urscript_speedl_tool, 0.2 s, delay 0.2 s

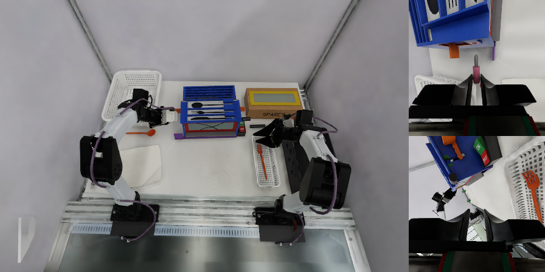R 232 807 472, -69 57 44, 40 82 -42, 34. L -192 835 574, 60 74 32, 3 38 -93, 17. Camera 960, 0 86 51, 100 0 0

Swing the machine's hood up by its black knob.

speedl(in_tool([0.032, -0.050, 0.026, 0.07, 0.14, 0.37]), a=5) # right
rq_move(128) # right
speedl(in_tool([0.001, -0.001, 0.001, 0.00, 0.00, 0.00]), a=5) # left
rq_move(255) # left
